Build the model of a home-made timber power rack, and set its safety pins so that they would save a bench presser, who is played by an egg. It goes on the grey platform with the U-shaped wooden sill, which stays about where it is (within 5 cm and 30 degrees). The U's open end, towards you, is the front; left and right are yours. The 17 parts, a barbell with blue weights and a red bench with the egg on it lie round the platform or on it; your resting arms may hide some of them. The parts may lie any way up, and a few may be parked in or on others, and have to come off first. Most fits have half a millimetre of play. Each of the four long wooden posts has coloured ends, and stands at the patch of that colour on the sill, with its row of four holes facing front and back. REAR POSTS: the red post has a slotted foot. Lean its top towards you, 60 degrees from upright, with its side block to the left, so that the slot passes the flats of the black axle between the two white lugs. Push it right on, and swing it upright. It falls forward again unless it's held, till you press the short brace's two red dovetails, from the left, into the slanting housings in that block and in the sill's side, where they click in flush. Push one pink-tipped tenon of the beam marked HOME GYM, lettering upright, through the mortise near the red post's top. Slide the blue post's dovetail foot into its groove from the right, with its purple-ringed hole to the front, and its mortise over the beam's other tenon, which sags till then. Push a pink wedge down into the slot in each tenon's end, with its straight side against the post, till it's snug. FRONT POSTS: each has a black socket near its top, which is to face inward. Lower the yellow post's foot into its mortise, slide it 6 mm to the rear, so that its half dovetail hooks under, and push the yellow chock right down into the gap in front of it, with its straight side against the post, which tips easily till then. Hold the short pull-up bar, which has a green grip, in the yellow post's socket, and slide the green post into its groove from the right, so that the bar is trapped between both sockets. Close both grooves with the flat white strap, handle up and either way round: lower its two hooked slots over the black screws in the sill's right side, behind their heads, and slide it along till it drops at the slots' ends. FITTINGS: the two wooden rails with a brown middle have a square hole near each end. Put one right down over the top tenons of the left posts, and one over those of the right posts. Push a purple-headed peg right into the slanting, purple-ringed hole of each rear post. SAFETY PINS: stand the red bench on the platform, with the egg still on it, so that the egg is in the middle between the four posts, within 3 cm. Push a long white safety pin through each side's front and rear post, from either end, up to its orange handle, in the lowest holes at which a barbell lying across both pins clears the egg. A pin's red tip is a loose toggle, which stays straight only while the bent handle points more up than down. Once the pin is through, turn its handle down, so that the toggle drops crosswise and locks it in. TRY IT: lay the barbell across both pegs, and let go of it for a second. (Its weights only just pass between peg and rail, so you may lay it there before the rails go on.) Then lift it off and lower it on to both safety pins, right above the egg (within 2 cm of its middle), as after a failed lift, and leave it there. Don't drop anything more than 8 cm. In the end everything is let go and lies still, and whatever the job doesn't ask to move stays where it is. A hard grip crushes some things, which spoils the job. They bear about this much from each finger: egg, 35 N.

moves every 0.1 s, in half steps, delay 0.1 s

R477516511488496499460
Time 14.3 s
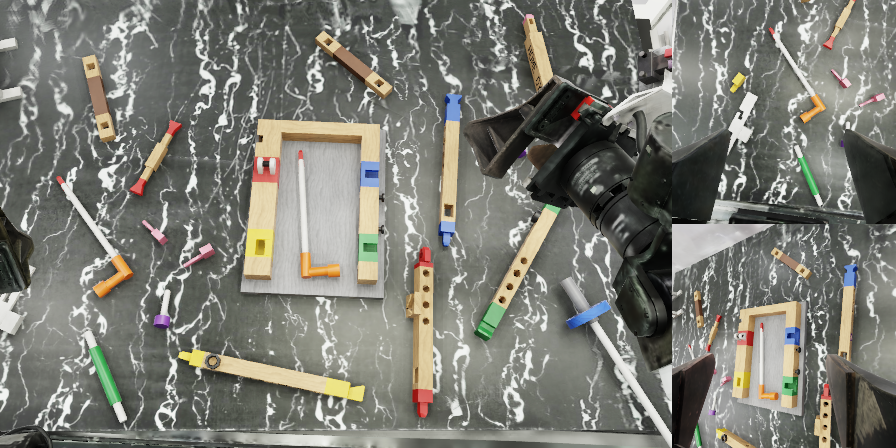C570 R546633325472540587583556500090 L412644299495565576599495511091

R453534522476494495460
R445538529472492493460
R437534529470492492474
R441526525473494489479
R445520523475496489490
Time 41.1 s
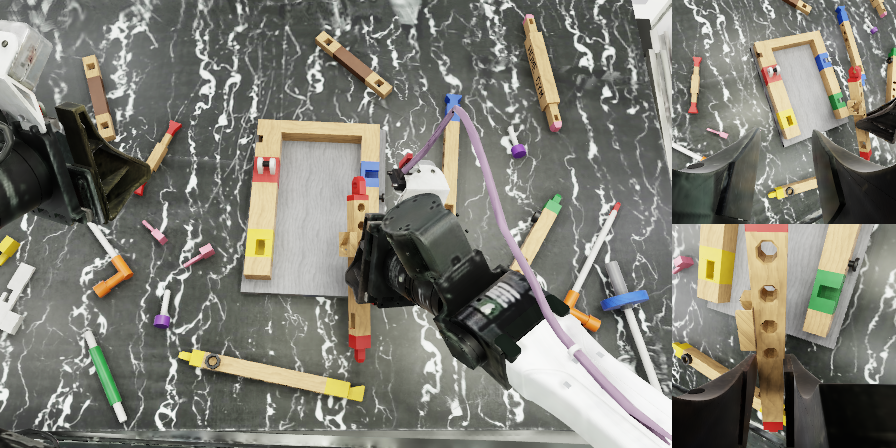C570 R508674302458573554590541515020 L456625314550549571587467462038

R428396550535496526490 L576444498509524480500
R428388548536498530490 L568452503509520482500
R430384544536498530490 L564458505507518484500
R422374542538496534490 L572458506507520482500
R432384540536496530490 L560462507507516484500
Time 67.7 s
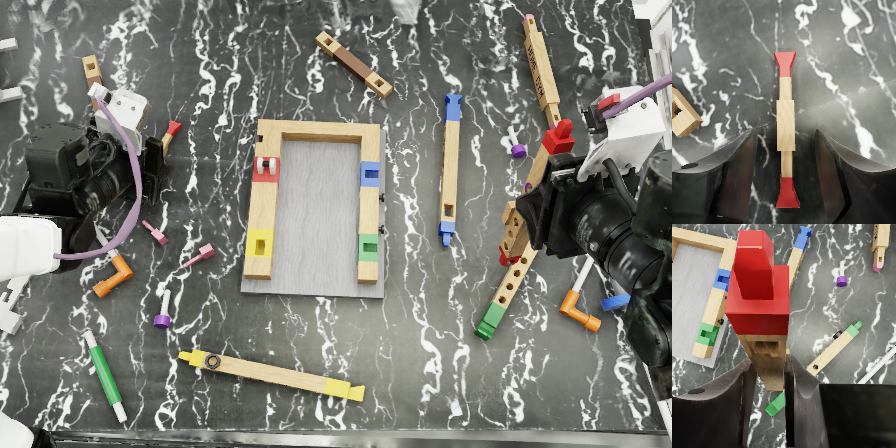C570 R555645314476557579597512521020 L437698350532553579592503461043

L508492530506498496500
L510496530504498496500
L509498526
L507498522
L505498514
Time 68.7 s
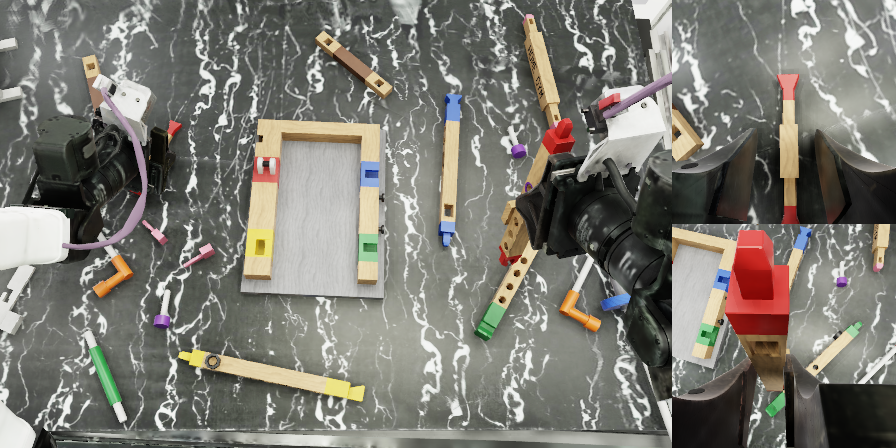C570 R555645314476557579597512521020 L438698355532550580592503461043

hold
L500500498500500500462
L500500500500500502462
L500498500500500502473
L500498500500500502492
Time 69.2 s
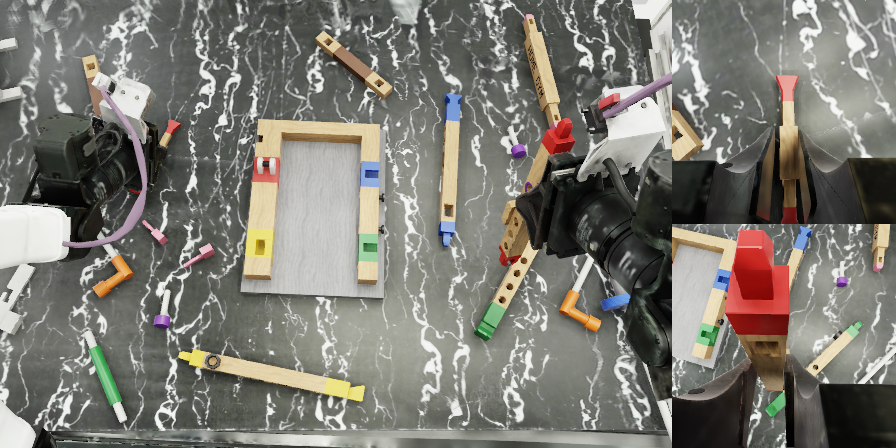C570 R555645314476557579597512521020 L438698355532550580592502462014

L500500498500500500492
L500498498500500500492
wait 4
R474516495504488500490 L500482500
R445530491508476500490 L500464500
R439536487508472500490 L500458502
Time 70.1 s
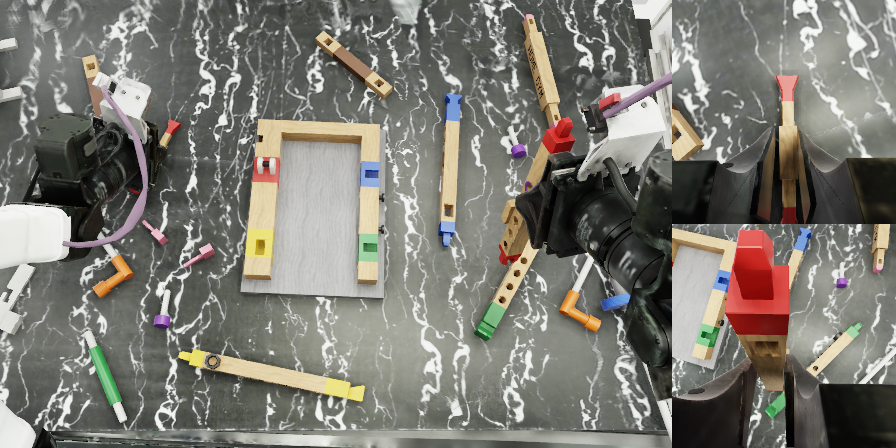C570 R554646314474555579597512523020 L438698354532552580592502462014

R427538484512462495490 L494444508498494494490
R427526492522460493490 L491438514497490486490
R424522498529454488490 L489446515491482476490
R422520500533452486490 L485458511484476467490
R426512506537452484490 L488470509478472461490
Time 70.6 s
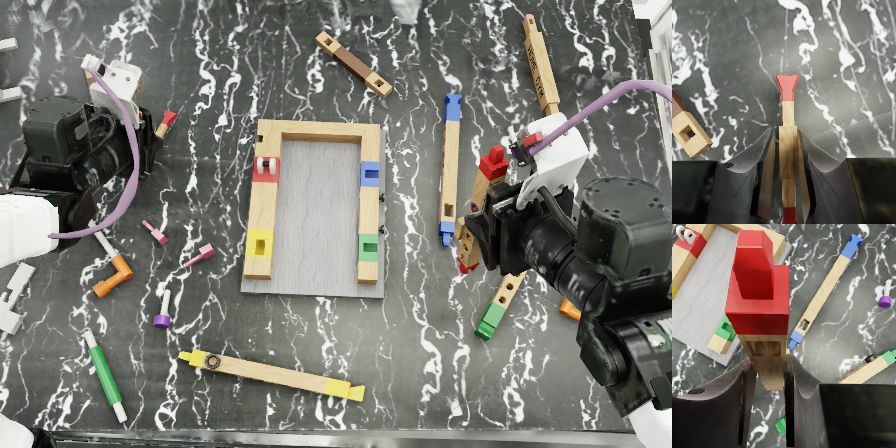C570 R540654312457551574588507546020 L438690355531553579594494467014

R428506510541454482490 L490476505474470457490
R428506512541454482490 L500474502474472455490
R428508510541456480490 L506474502474474453490
R434506509541460482490 L510474499473474451490
R438504507539462482490 L514472499473474451490
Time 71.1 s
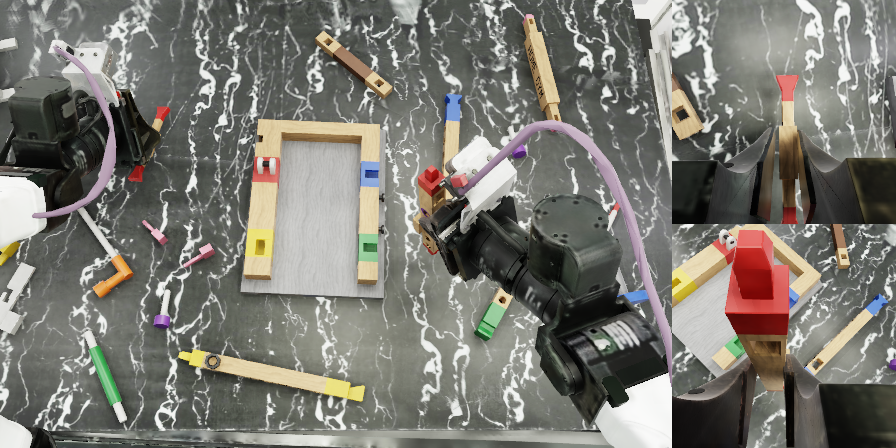C570 R525656314441540570571486569020 L438688356530559575594466489013

R446500507537466484490 L518474499471474451490
R452500506533470486490 L520476499471474451490
R456500502531474486490 L524476497470474453490
R460504500527476489490 L528480495468474454490
R462504498527478489490 L530484492466474454490
